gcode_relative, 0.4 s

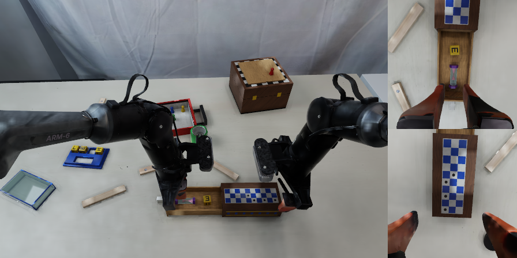R 214 -218 82, 0 18 -98, 100 -2 0, 89. L 222 -2 75, -1 -18 -98, -100 3 1, 25. Camera -75 -37 592, 68 0 -73, -3 -100 -3

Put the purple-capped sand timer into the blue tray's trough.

T1 G91 G1 X0.0 Y0.0 Z0.0 A0.0 B0.0 C0.0 S90.2
T2 G91 G1 X-0.2 Y-2.1 Z-25.1 A-0.1 B0.1 C-0.1 S24.1
